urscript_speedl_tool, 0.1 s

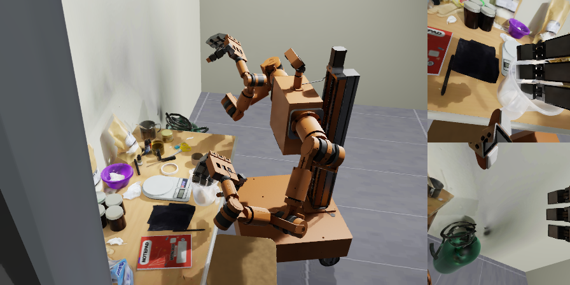R -10 807 2036, -77 64 -5, -23 -36 -90, 114, tips -129 -30 147, -227 -162 111, -203 -195 109, -175 -220 96. L 1 1110 1247, -38 90 -23, -81 -20 55, 44, tips -133 60 129, -141 113 128, -115 138 126, -89 161 115. Camera 1223, 0 56 83, 100 0 0

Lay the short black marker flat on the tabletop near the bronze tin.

speedl(in_tool([0.000, 0.000, 0.000, 0.00, 0.00, 0.00]), a=5) # right
rq_move(0) # right
set_thumb([0.000, 0.000, 0.000]) # right
set_index([0.000, 0.000, 0.000]) # right
set_middle([0.000, 0.000, 0.000]) # right
set_ring([0.000, 0.000, 0.000]) # right
speedl(in_tool([0.012, 0.005, -0.032, -0.04, 0.02, -0.01]), a=5) # left
rq_move(155) # left
set_thumb([0.000, 0.000, 0.000]) # left
set_index([0.010, -0.010, -0.002]) # left
set_middle([0.013, -0.012, 0.001]) # left
set_ring([0.015, -0.015, 0.001]) # left
